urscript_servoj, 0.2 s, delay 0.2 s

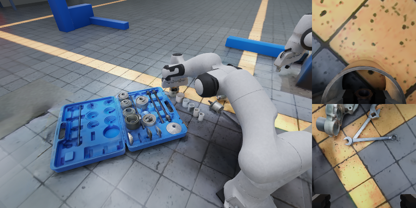R joints -1 -39 0 -158 1 119 45, 329 -306 312, -1 1 -100, -1 -100 -1, 78. L joints -10 65 -2 -58 2 123 48, 760 150 45, 0 0 -100, -27 -96 0, 22. Camera -43 746 759, 66 -36 -66, -48 -88 0
servoj([-0.0099, -0.6749, 0.0041, -2.7584, 0.0147, 2.0786, 0.7771]) # right
rq_move(0) # right
servoj([-0.1763, 1.1409, -0.0389, -1.0133, 0.0403, 2.1533, 0.8375]) # left
rq_move(184) # left

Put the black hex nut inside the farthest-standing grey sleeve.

servoj([-0.1763, 1.1405, -0.0387, -1.0126, 0.0403, 2.1532, 0.8305]) # left
rq_move(135) # left
